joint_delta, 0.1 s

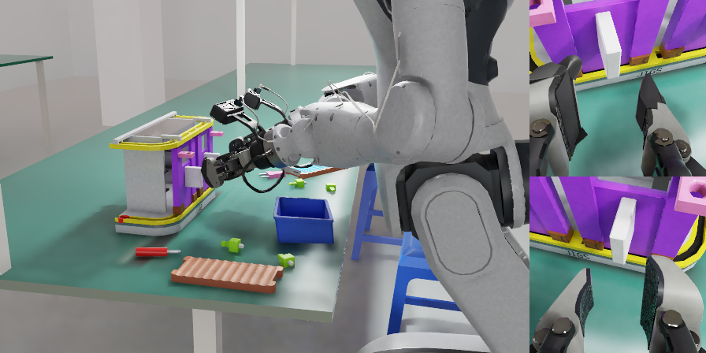R joints -87 -58 37 -109 -68 39 12, 374 -62 113, 88 25 -41, 27 -96 -1, 32. L joints 90 -65 -40 -106 73 38 -11, 372 71 115, 89 -20 -41, -21 -98 0, 34. Camera -28 1159 452, 25 -92 -29, -97 -26 0

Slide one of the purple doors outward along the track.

R507492504512502494500502 L490490497517494493501501
